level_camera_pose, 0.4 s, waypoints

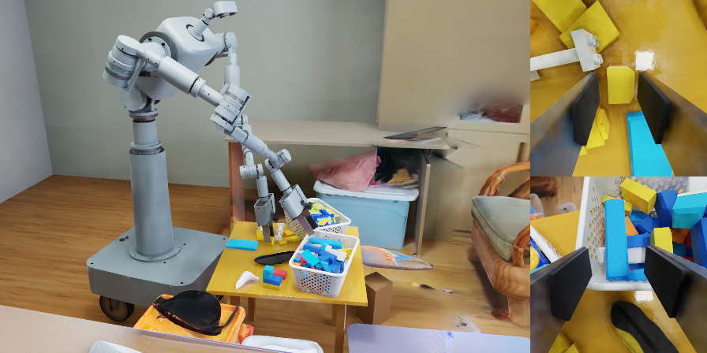R 187 841 1697, 54 82 -17, -32 1 -95, 52. L 17 948 1833, 12 99 -3, -29 0 -96, 38. Camera 983, 0 34 94, 100 0 0
R547710674554582483468501405052 L504737708512599497471500404038

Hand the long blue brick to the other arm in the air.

R553722673554582481469499405052 L504727708512599496471500404038
